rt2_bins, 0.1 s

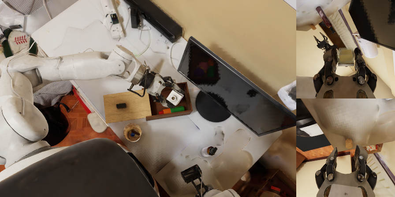R 292 -219 89, -1 4 -100, 98 -21 -2, 55. L 424 115 234, 40 -88 -27, 84 23 49, 48. Camera 200 -2 1041, 17 22 -96, 79 -61 0

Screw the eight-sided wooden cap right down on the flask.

0 128 125 127 127 128 126 136 128 128 128 128 128 128 245
